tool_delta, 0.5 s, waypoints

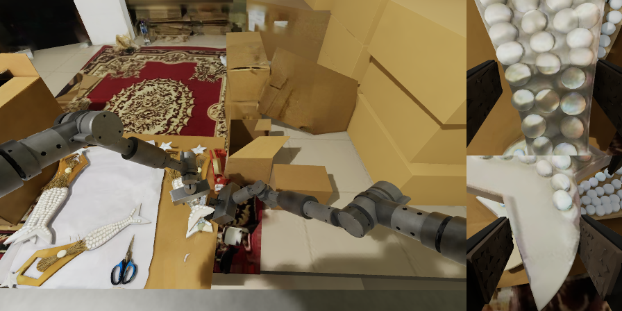R -93 859 476, -62 77 11, 18 1 98, 46. L -180 857 538, -15 93 34, 92 0 40, 65. Base. Camera 955, 1 73 69, 100 -1 0

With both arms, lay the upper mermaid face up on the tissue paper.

R500500500500500500454 L500500500500500500459 B508519528
